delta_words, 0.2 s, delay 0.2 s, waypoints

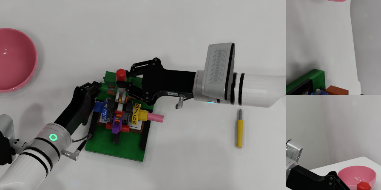R -35 845 298, -96 24 17, 20 11 97, 18. L -94 900 296, 41 49 77, 10 -87 49, 11. Camera 1035, 0 95 30, 100 0 0

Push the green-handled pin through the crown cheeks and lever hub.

R right 0 tipaway 0 close 18 L right 12 up 1 near 2 cw 1 close 11
